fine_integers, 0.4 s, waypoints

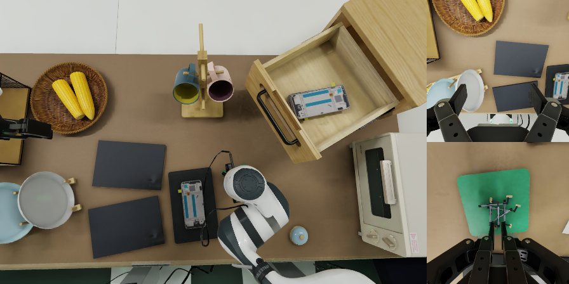R 454 -63 24, 0 0 -100, -98 -18 0, 12. L 571 412 355, 3 0 -100, 0 -100 0, 88. Camera 468 28 873, 16 -4 -99, -2 -100 3
45447,-6256,2431,24140,-20096,-94,1245,57121,41244,35537,-31374,-8,-502,8758

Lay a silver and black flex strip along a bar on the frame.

45308,-6441,1679,24126,-20097,-60,1174,57118,41241,35541,-31374,-8,-502,8760
